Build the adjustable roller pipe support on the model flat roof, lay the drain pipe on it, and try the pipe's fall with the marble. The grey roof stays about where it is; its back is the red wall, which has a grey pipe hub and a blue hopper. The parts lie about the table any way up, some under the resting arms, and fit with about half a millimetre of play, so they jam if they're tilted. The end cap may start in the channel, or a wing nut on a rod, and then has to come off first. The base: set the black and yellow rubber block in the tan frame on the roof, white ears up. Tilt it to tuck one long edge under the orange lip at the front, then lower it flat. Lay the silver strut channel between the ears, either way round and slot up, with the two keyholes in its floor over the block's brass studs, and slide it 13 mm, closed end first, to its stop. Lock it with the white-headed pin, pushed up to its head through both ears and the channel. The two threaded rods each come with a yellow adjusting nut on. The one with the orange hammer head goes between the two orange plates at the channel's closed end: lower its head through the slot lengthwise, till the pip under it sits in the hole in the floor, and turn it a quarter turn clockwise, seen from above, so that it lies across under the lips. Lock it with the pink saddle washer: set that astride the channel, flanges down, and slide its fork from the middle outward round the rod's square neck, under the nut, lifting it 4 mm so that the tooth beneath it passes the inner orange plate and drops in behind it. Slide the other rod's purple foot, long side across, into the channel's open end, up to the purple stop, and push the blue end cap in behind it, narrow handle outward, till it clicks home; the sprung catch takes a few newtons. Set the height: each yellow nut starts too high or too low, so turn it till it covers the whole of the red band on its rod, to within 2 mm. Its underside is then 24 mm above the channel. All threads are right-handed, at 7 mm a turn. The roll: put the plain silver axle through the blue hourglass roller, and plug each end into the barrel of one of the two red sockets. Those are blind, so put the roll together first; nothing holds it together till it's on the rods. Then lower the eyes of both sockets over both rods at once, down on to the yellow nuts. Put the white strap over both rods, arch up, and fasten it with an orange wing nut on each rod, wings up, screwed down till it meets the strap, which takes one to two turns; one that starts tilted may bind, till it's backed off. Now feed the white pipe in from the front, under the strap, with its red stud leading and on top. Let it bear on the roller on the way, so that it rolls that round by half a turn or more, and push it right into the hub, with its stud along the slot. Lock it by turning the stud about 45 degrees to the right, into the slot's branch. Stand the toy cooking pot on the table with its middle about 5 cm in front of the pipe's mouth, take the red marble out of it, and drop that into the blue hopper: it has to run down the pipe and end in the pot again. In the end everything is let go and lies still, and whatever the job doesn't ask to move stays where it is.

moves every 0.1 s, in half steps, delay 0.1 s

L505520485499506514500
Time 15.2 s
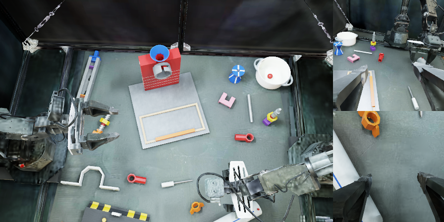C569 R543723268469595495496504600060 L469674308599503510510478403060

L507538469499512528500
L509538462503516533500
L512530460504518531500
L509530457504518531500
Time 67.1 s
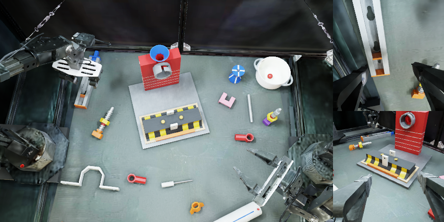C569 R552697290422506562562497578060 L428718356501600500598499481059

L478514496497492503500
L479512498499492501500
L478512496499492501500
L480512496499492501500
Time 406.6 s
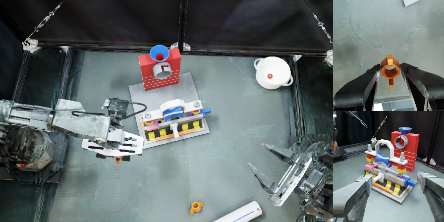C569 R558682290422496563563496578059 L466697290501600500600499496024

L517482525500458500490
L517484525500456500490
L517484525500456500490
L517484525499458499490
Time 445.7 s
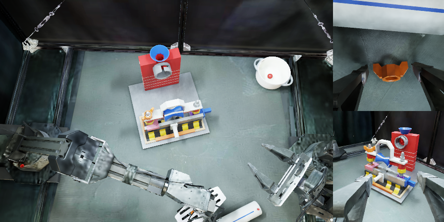C569 R558682290422496563563496578059 L525735257507599491418500443059

L497506503
L494506503
L496504501
hold
hold
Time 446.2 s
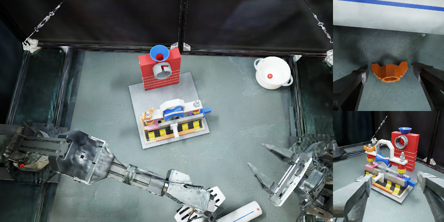C569 R558682290422496563563496578059 L525736257506599492418500442059

hold
hold
L500500503500500500460
L501500501500500500460
L500498500500500500460
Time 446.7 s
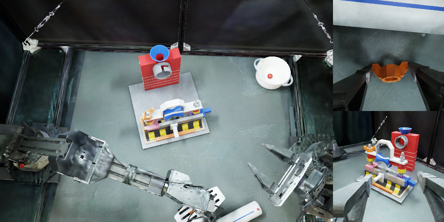C569 R558682290422496563563496578059 L525736257506599492418500442049

L500498500500500500460
L499500501500500500460
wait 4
R494498497509504495500 L499470501495496494490
R490494495516506488500 L497442503491494490490
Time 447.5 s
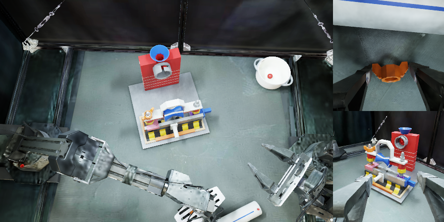C569 R558682290422496563563494578059 L524736257506599491418500442049

R490492492525506483500 L475428509484490488490
R490494495528506480500 L460420512479486486490
R494496497520504487500 L468440513484488488490
R493496495522504486500 L477446510482486489490
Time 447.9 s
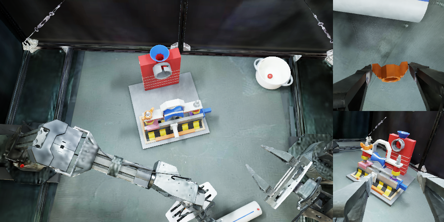C569 R557682289423495564563475573059 L518726258512598483422499437049

R492494494528504480500 L476446506478484488490
R489494494532506476500 L500430508476482479490
R490496495532506476500 L523418514473478473490
R489496494532506476500 L532420520474476472490
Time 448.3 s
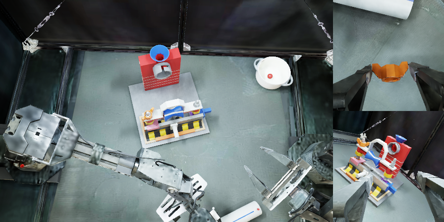C569 R556681288424493564559451565059 L516717258523593472429497430049

R490496492534506478500 L526428523476474473490
R490496492534506478500 L519436524476474473490
R488494492534504478500 L513442523477472475490
R489494494531506477500 L517440522477472475490
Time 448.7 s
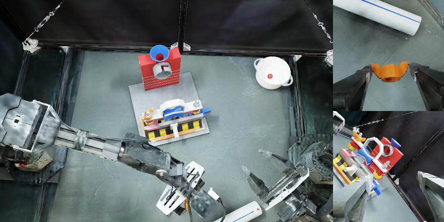C569 R555681287424491564550429549059 L519707262542584464440496420049

R489494494531506477500 L523436522479472473490
R488496492534506478500 L523436522477472475490
R489496494532506479500 L524434524479472473490
R493496495519504488500 L519452518485480481490
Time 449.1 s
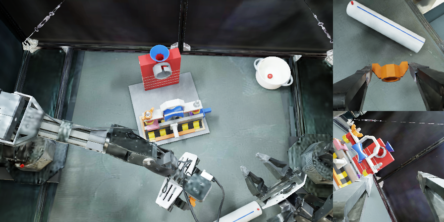C569 R553681285424489565538413530059 L522698264559571462453493412049

R493496495520504487496 L509470513488484487490
R492494494526504481495 L504484510489486491490
R489494491531504477500 L504490510492490494490
R488496492532506479500 L505492509496496496490
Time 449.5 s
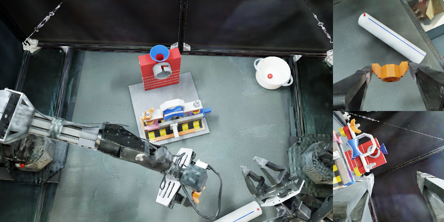C569 R552681284424488564527405514055 L523695265566566463460489409049

R488496492532506479500 L504492507
R489496494532506479500 L502494509
R488496492532506479500 L504494510
R489496491532506479500 L504494510
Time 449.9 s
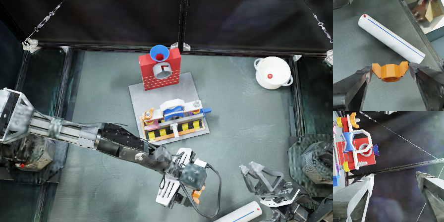C569 R550681282424485563512401491055 L523694265566565462460489409049

R489496494531506477500 L504494507
R489494494532506479500 L503496503
R488496492534506478500 L501496501
R488496492534506478500
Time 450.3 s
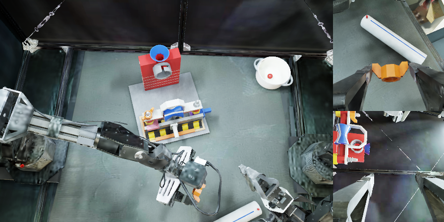C569 R548680281423483562495405468055 L523694266567565463460489409049

R488494492532508479500
R488494492532508479500
R489496494532506479500
R489496491532506479500
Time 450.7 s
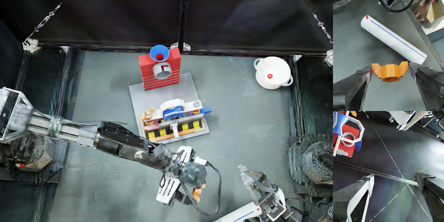C569 R547680279422481560480417448055 L523694266567564463460489409049

R488496492532508479495
R488496492532506479495
R492494497520504487500
R497494500507502496500
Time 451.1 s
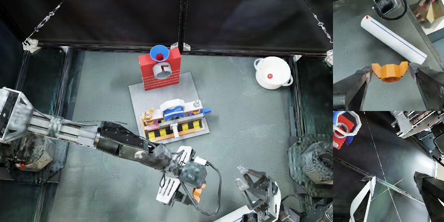C569 R545680277422480559467432434051 L523694266567564463460489409049

R499496501
R499496501
R499496501
R499496501
R499496501
R499496501
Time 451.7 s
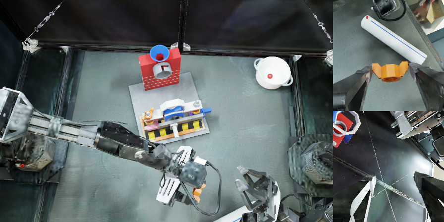C569 R545680277422480559467433434051 L523694266567564463460489409049

hold
hold
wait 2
R497498497513502491500
R493498493525506483500 L501498499
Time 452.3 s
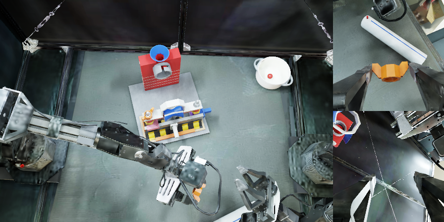C569 R544680277422480559466435432051 L523694266567564463460489409049

R492500491532506479500
R491504490535506476500
R489506488537506475500
R489508488537506475500
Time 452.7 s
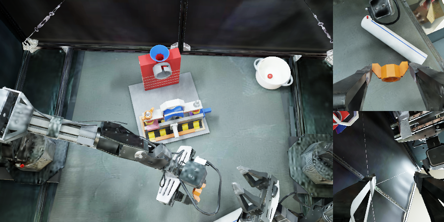C569 R543679275421478558455456422051 L523694267567564463460489409049

R488510489537506475500
R488510489537506475500
R488510487537504475500
R488512487537504475500
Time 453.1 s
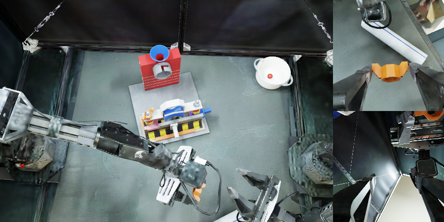C569 R541680273420477556447482417051 L523694267567565463460489409049

R488512487537506475500
R489514485537506475500
R489514485537506475500
R489514485538504474500
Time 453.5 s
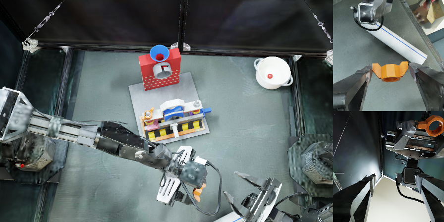C569 R539681271419476554443509418051 L523694267567564463460489409049

R489516485538504474500
R489516485538504476500
R489518485538506476500
R489518485539506475500
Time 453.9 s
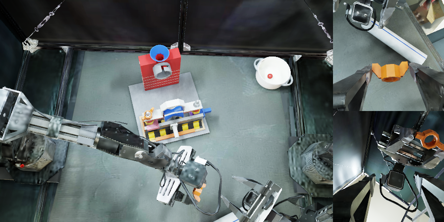C569 R537683268417476551444536425051 L523694267567564463460489409049

R489518485538506474500
R491520487538506474500
R489520485538506474500
R491520487539506475500
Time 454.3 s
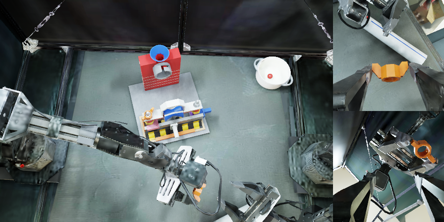C569 R536685266416477549448560439051 L523694267567564463460489409049

R491522487538506476500
R491522487539506475500
R491522487539506475500
R489522488539506475500
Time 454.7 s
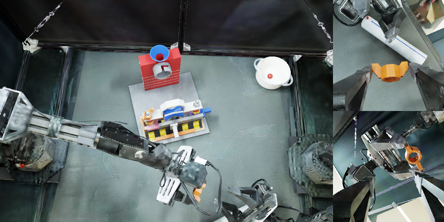C569 R534688264415477547456579458051 L523694267567564463460489409049

R489524488539506475500
R491522490538506476500
R493516493525504483500
R497518497523504484500
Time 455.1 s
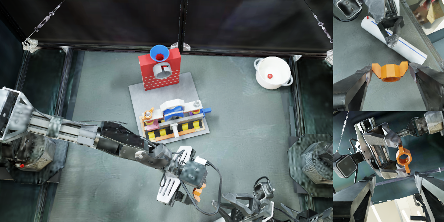C569 R532691262413479545465591477051 L523694267567564463460489409049

R497520497525504483500
R497520497528504483500
R497520497528502483500
R499520496528502483500
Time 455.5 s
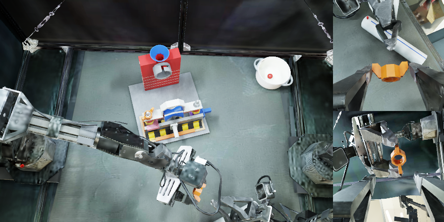C569 R532693261413479544473596491051 L523694267567564463460489409049

R499516499518502487500
R500512500509502492500
R501508501506500495500
R503508503504500496500
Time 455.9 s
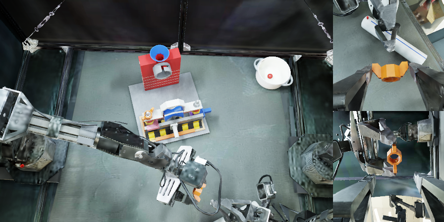C569 R531694261412480543477597497051 L523694267567564463460489409049

R501508501
R503508503
R503508503
R503506503
R501504501
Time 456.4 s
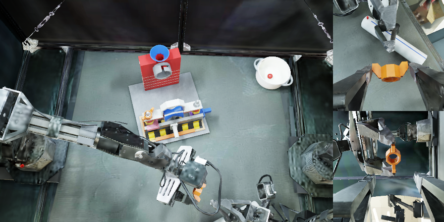C569 R531695261412481543478597498051 L523694267567564463460489409049

hold
hold
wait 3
R485494511499502499500
R470488524499504499500
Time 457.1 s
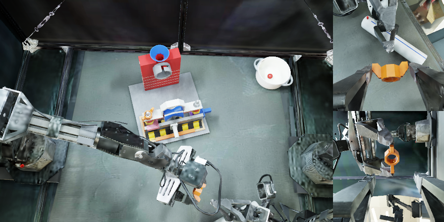C569 R531696261411482543479598499051 L523694267567564463460489409049

R475486520
R472484514
R470484508
R470486508497500503500
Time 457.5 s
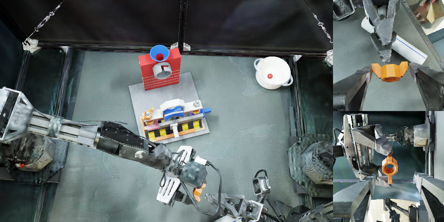C569 R527695265412483544481598500051 L523694267567564463460489409049

R471486510
R476484503
R480484502496500504500
R482484501
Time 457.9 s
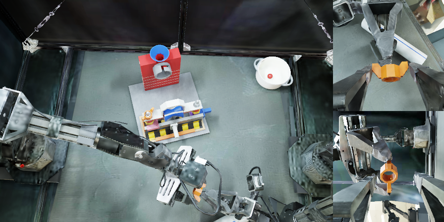C569 R523695267412483544482598501051 L523694267567564463460489409049

R486484499
R486482499496498504500
R485482498496498504500
R485482498497498506500
